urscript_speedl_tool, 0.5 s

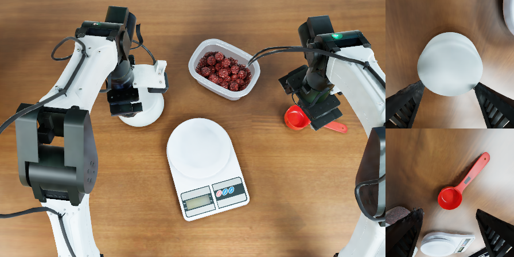R 235 819 345, 0 100 -2, 49 -2 -87, 83. L -164 837 383, -1 100 0, 19 1 -98, 90. Camera 897, -1 94 34, 100 1 0

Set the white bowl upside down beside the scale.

speedl(in_tool([-0.001, 0.001, 0.001, 0.00, 0.00, 0.00]), a=5) # right
rq_move(30) # right
speedl(in_tool([-0.001, 0.005, 0.020, -0.04, -0.01, 0.00]), a=5) # left
rq_move(29) # left
